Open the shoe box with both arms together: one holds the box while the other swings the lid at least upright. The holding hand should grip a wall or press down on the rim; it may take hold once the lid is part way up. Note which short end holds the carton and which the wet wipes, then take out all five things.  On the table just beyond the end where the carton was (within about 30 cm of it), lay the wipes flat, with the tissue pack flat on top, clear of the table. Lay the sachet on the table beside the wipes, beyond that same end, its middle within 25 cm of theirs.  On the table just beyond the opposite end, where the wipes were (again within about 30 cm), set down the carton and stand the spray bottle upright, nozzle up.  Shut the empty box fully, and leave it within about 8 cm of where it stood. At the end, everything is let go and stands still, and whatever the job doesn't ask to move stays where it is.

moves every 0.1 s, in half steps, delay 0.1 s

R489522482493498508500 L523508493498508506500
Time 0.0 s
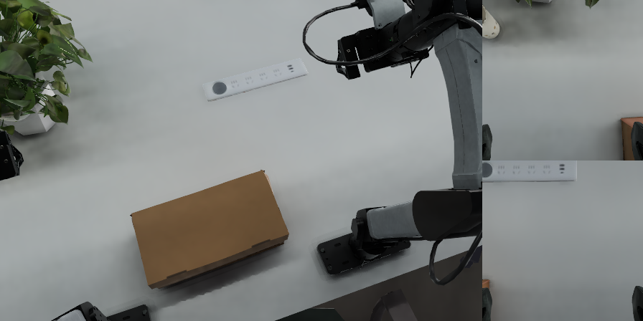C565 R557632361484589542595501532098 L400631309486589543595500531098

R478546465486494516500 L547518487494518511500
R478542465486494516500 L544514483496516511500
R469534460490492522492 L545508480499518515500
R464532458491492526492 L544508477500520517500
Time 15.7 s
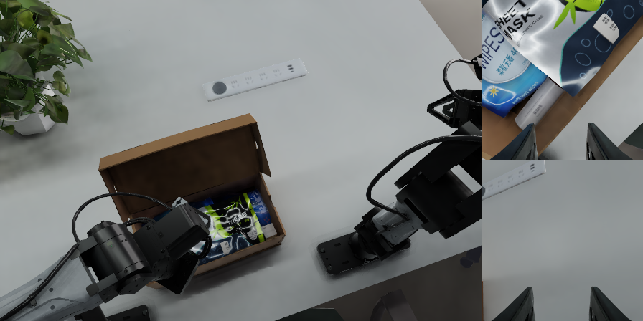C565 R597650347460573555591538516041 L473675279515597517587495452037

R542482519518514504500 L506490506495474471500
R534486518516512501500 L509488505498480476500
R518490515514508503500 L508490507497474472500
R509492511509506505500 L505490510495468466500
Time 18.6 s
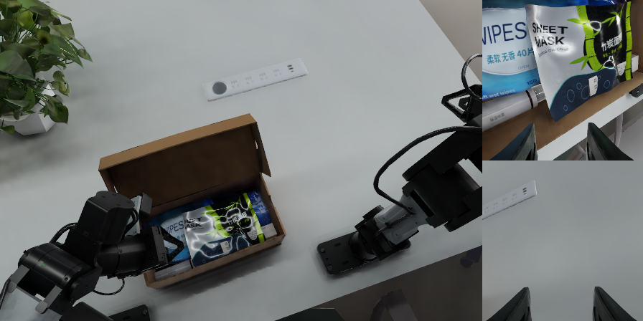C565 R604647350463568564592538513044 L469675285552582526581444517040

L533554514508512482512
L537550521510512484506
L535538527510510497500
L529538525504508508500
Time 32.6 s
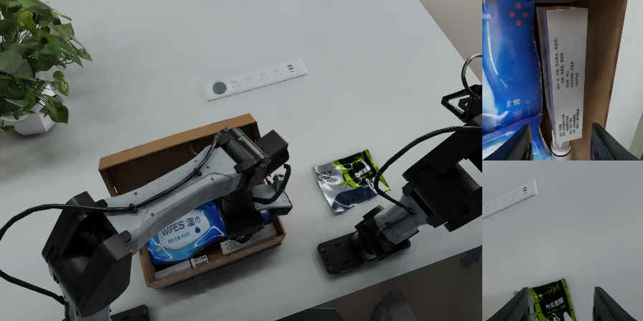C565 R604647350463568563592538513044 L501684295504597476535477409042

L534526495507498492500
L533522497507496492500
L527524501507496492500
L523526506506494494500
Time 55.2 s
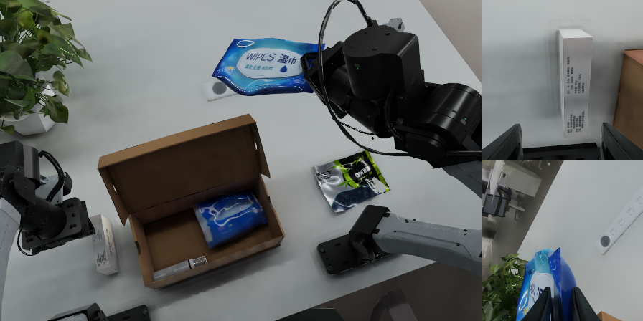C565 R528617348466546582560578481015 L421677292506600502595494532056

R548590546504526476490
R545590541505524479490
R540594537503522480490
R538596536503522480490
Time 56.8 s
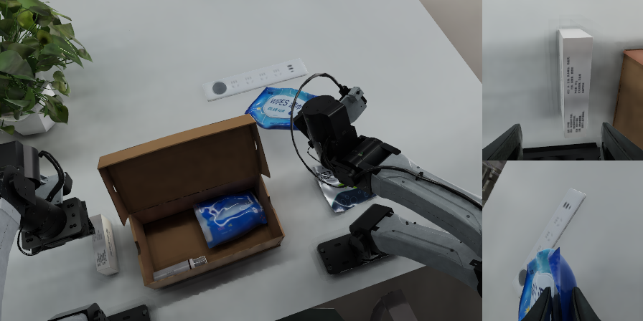C565 R539671361493552585569564466015 L421677292506600502595494532056

R533598497499510485505
R534592493499510485500
R537578492499508485514
R537572490496508482511
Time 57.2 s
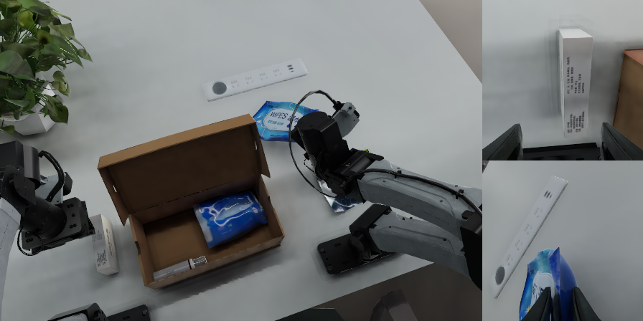C565 R539683361494552585569563466017 L421677292506600502595494532056

R536574487486508472511
R539590480473506457500
R541602474463506447508
R541598474460506444506
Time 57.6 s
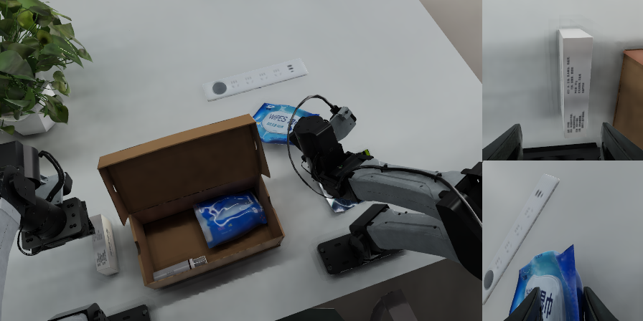C565 R540689362498554584571560463031 L421677292506600502595494532056

R539584473462504445506
R543582466461504446500
R561572451468504453500
R575562441472504459500
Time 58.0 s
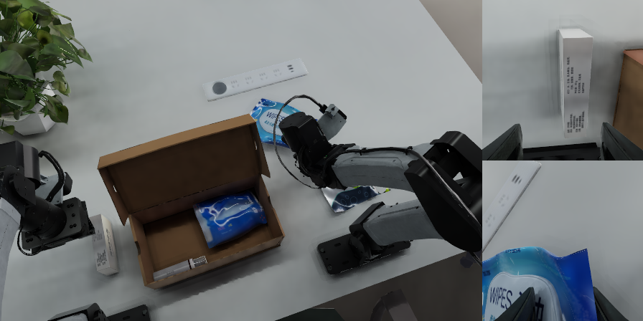C565 R539695363505561579577548458038 L421677292506600502595494532056

R586546430475502462500
R593538420474502459500
R581508418467502455510
R567484422461504448510
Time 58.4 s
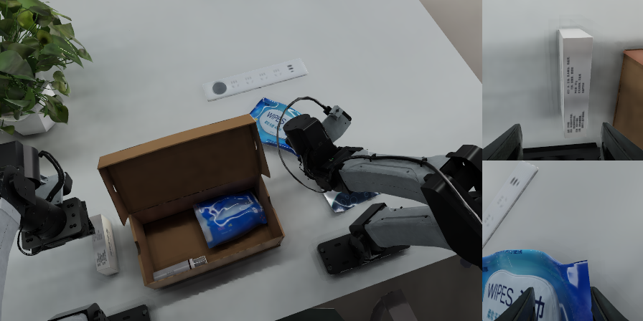C565 R541692361505561579578548459040 L421677292506600502595494532056

R557460427456504443512
R552446429457506441507
R564454425454508438510
R572458419451508432506
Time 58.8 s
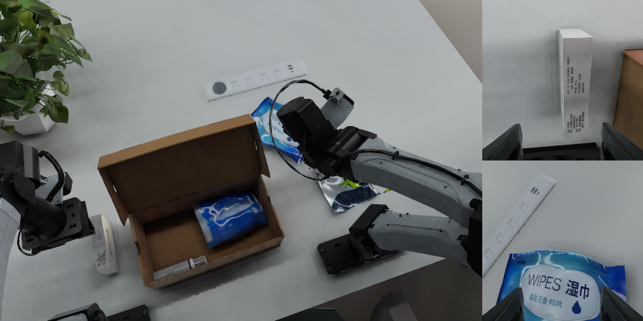C565 R538675358507564576581542458055 L421677292506600502595494532056

R580492428458508439500
R583528438463508443500
R585558445466508446500
R576554452471506450500
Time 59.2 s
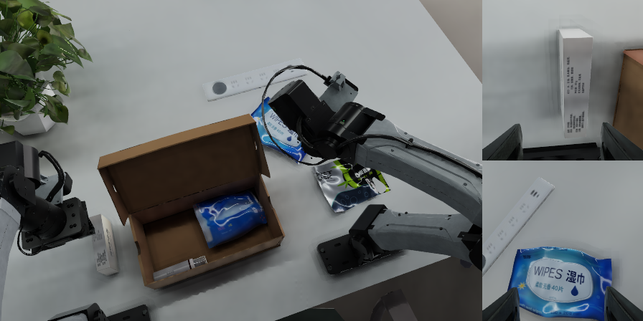C565 R539666354512569571583532454060 L421677292506600502595494532056

R566548462475504455500
R561542464479504457500
R556538466480502461500
R549534468481502468500
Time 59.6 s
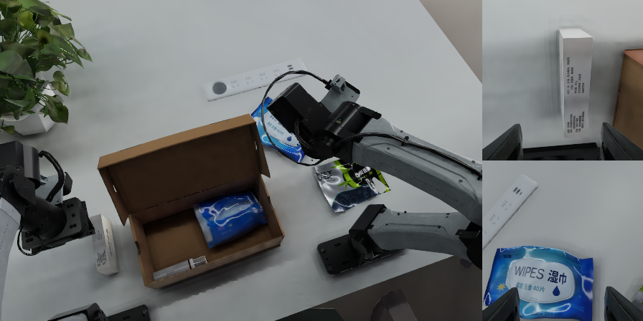C565 R542668353519571568584524452060 L421677292506600502595494532056

R540528471483500475500
R531520477488500481500
R521512482490500486500
R513508487493500491500
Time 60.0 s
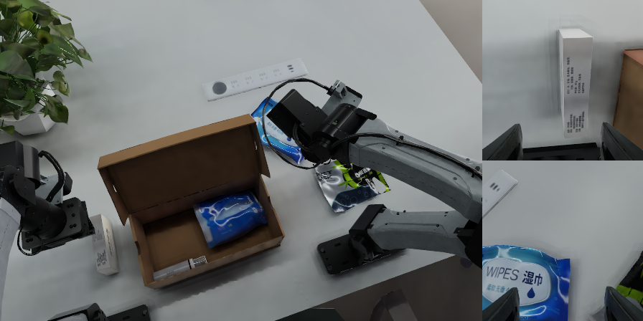C565 R546671350526572564586513450060 L421677292506600502595494532056

R507504492495500496500
R501502496
hold
hold
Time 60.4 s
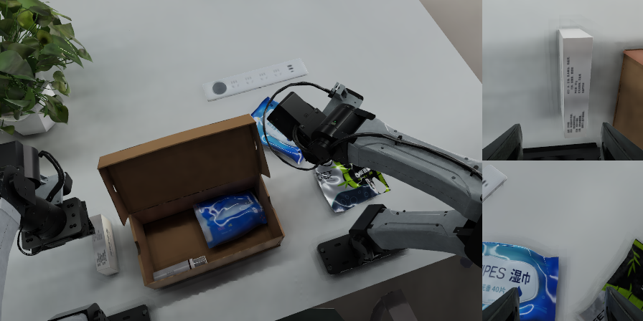C565 R548672349529573562586508450060 L421677292506600502595494532056

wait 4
R496492499499488497500
R494486498496478492500
R490480492494464487500
R486478485493454485500
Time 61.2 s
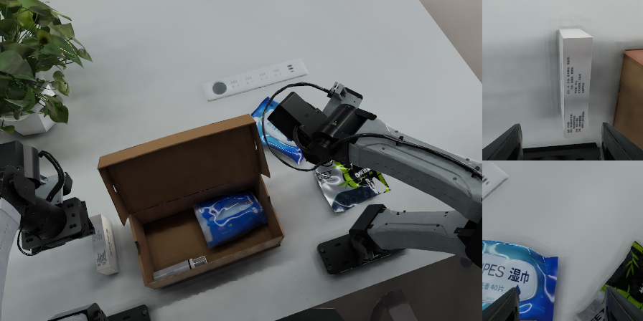C565 R548671349528572563588506453060 L421677292506600502595494532056

R481480476491448484500
R478486471487444483500
R478492465484444480500
R477496462484444480500
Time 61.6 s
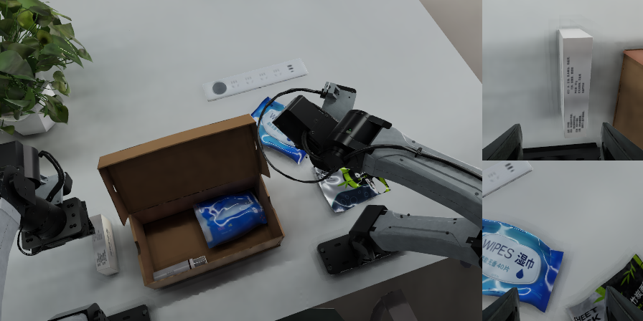C565 R545668346519572567597498475060 L421677292506600502595494532056

R475500457484444480508
R473500457483444481508
R471500454483444481508
R471500454482444483500
